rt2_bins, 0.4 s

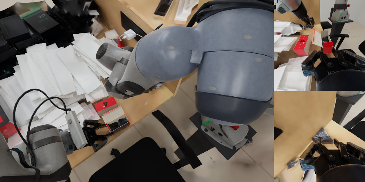R 317 -314 28, -28 -51 -81, -72 67 -17, 57. L 244 -18 35, -11 -86 -50, -99 13 0, 43. Camera -7 18 810, 38 -29 -88, -59 -80 1

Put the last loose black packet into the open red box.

0 129 129 128 128 128 128 92 128 128 128 128 128 128 130
